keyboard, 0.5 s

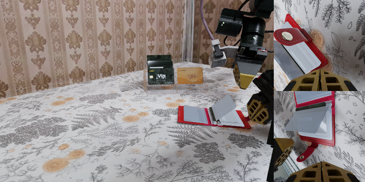R 277 158 565, -30 78 -55, 21 62 76, 0. L 250 193 437, -32 82 48, 39 57 -72, 0. Camera 228, 0 30 95, 100 0 0

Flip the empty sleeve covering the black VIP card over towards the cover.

L> a1 f1
